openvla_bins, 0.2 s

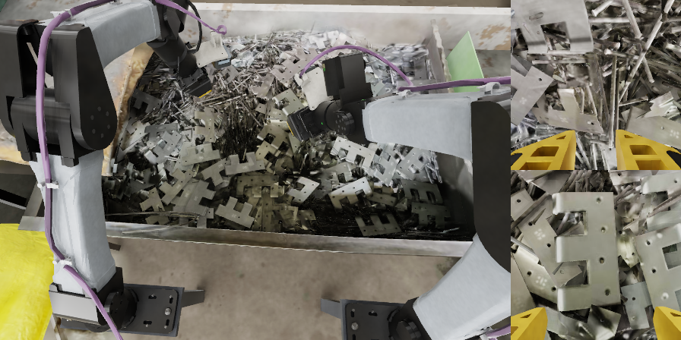R 126 -127 640, -21 -20 96, 87 -49 8, 67. L -132 -213 689, 25 20 95, 43 85 -30, 23. Camera 661, -3 -39 -92

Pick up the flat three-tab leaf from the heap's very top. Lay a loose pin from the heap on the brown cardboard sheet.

128 128 128 128 128 127 182 128 128 128 128 128 127 60
